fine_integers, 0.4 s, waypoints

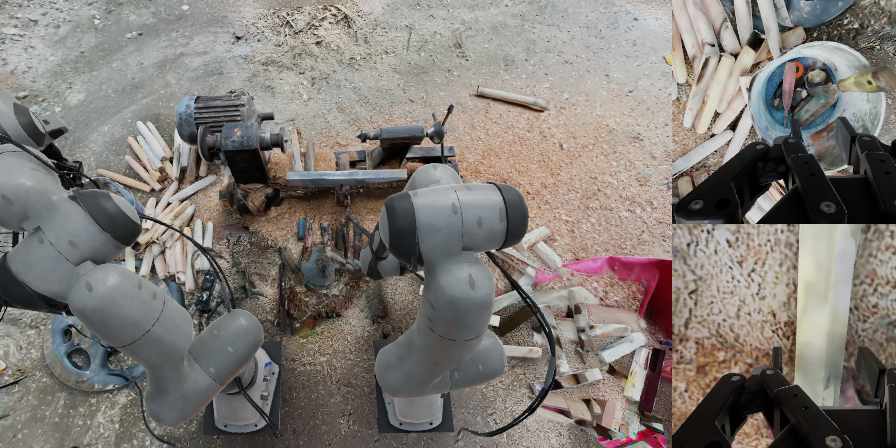R 347 -209 43, -2 -3 -100, -85 53 0, 59. L 483 703 298, -14 0 -99, 0 100 0, 32. Camera -35 -33 1245, 38 0 -92, -1 -100 -1
34716,-20921,4289,15109,-27190,300,5948,48322,70294,29776,35,-29993,-8,3170

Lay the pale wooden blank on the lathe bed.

34707,-20933,4383,15036,-27265,218,1576,48336,70301,29769,23,-29988,3,3168
